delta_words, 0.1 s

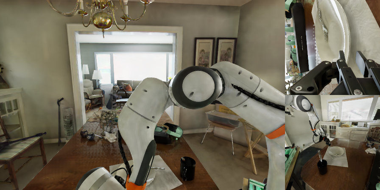R -90 547 555, 33 47 82, -17 88 -43, 27. Camera 605, 0 18 98, 100 0 0

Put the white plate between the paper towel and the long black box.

R right 13 down 17 away 30 tipnear 1 close 1
